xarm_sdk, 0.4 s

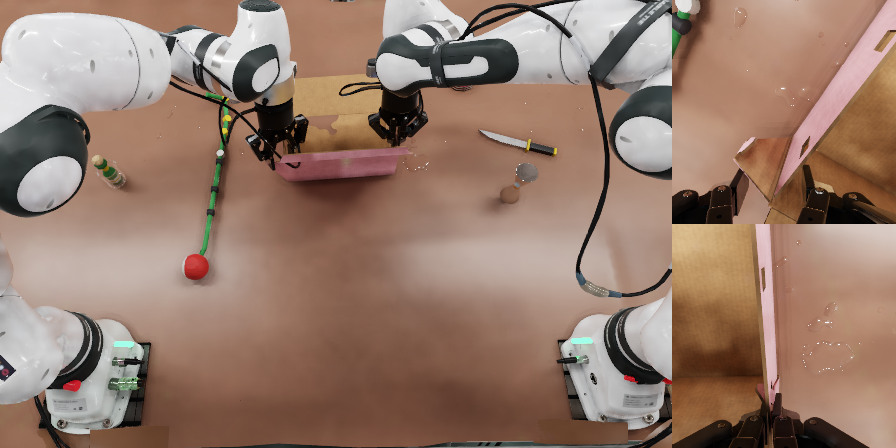R 445 -107 85, -31 -1 -95, 6 -100 -1, 6. L 407 150 90, -30 0 -95, 53 -83 -16, 49. Camera -121 20 1020, 37 1 -93, -1 -100 -1
right.set_servo_cartesian([444.8, -106.8, 85.1, -179.4, 17.9, 3.7])
right.set_gripper_position(61)
left.set_servo_cartesian([407.0, 149.9, 89.6, -170.2, 14.4, 34.6])
left.set_gripper_position(466)

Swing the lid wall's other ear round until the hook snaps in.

right.set_servo_cartesian([436.7, -111.8, 79.0, -180.1, 17.8, 3.1])
right.set_gripper_position(0)
left.set_servo_cartesian([411.7, 153.5, 89.2, -178.3, 17.1, 4.8])
left.set_gripper_position(267)
